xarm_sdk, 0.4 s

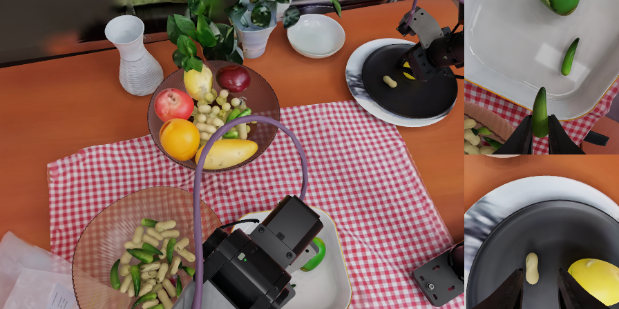R 399 -546 85, 54 3 -84, 18 -98 9, 26. L 147 -34 114, 0 -14 -99, -98 -19 3, 11. Camera 117 25 698, 38 -19 -91, -45 -89 0
right.set_servo_cartesian([399.3, -545.6, 85.0, 174.1, -32.4, 13.8])
right.set_gripper_position(242)
left.set_servo_cartesian([147.1, -34.3, 114.0, 178.5, -7.8, -79.0])
left.set_gripper_position(106)

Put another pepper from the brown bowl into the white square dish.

right.set_servo_cartesian([399.3, -545.6, 85.2, 174.1, -32.4, 13.8])
right.set_gripper_position(238)
left.set_servo_cartesian([144.6, -66.0, 81.2, 182.7, -9.3, -102.4])
left.set_gripper_position(54)
